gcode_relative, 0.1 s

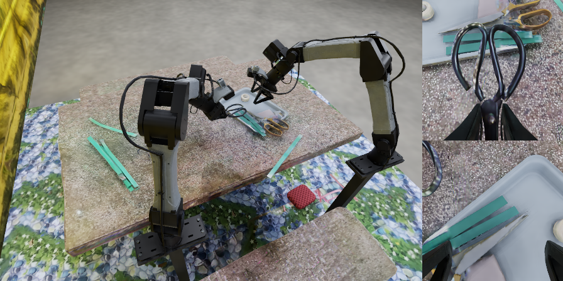R 418 -93 107, 16 58 -80, 93 -36 -7, 89. L 346 90 118, 8 -69 -72, -99 -12 1, 20. Camera -291 385 715, 64 -25 -73, -36 -93 0

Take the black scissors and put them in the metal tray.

T1 G91 G1 X-9.6 Y7.5 Z3.7 A1.4 B-0.9 C6.3 S98.2
T2 G91 G1 X0.0 Y0.0 Z0.0 A0.0 B0.0 C0.0 S3.8
